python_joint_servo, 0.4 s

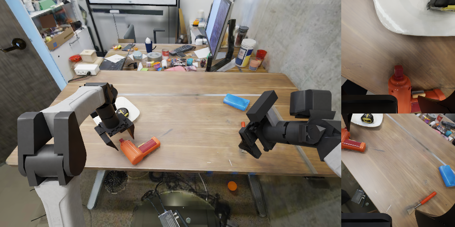R joints -5 71 65 -43 -29 -45, 319 -221 189, 60 43 -67, 71 -68 20, 74. L joints 3 123 102 -70 5 -41, 382 222 63, 0 -9 -100, 69 -72 6, 74. Camera 15 27 623, 69 1 -72, 2 -100 0
right.servo_j([-0.081, 1.247, 1.128, -0.753, -0.499, -0.789])
right.gripper.move(0.074)
left.servo_j([0.047, 2.141, 1.788, -1.219, 0.090, -0.720])
left.gripper.move(0.074)

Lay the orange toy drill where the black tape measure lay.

left.servo_j([0.046, 1.965, 1.804, -1.219, 0.081, -0.720])
